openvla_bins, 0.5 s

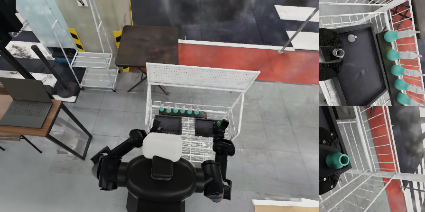R 496 145 1403, 33 -34 88, 90 38 -19, 37. L 5 179 1370, 25 -18 95, 92 34 -18, 22. Camera 1335, 2 -50 -87

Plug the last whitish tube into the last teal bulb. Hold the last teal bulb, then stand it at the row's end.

104 116 96 128 108 94 0 128 128 128 128 128 128 0
